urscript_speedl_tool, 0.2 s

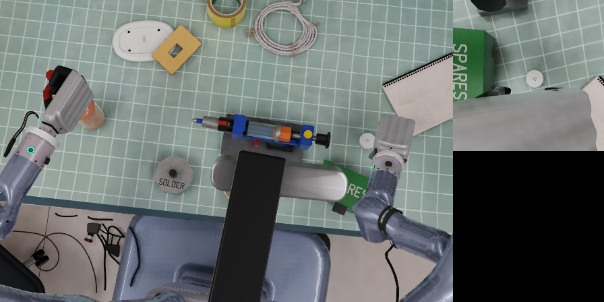R 353 1293 260, -17 98 8, 33 -2 94, 53, tips -13 58 149, -28 124 146, -27 76 81, -46 82 80, -64 89 75. L -336 1077 337, -43 67 60, 81 -1 59, 19, tips 13 74 140, 28 110 139, 26 80 79, 43 82 74, 61 89 69. Camera 1386, 0 98 18, 100 0 0

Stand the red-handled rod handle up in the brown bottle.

speedl(in_tool([0.000, 0.000, 0.000, 0.00, 0.00, 0.00]), a=5) # right
rq_move(110) # right
set_thumb([0.000, 0.000, 0.000]) # right
set_index([0.000, 0.000, 0.000]) # right
set_middle([0.000, 0.000, 0.000]) # right
set_ring([0.000, 0.000, 0.000]) # right
set_little([0.000, 0.000, 0.000]) # right
speedl(in_tool([-0.102, -0.003, 0.094, 0.01, 0.00, 0.00]), a=5) # left
rq_move(255) # left
set_thumb([0.000, 0.000, 0.000]) # left
set_index([0.000, 0.000, 0.000]) # left
set_middle([0.000, 0.000, 0.000]) # left
set_ring([0.000, 0.000, 0.000]) # left
set_little([0.000, 0.000, 0.000]) # left
